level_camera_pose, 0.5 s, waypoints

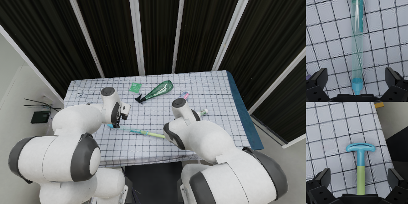R 203 966 383, 28 95 -10, -22 -3 -97, 85. L -234 961 472, 0 100 0, -22 0 -98, 85. Camera 1099, -2 84 54, 100 2 0
R551741346528595490478497403085 L442740368500600500478500402085

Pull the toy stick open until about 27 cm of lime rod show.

R549740345526596491478497403085 L442739368500600500478500402085
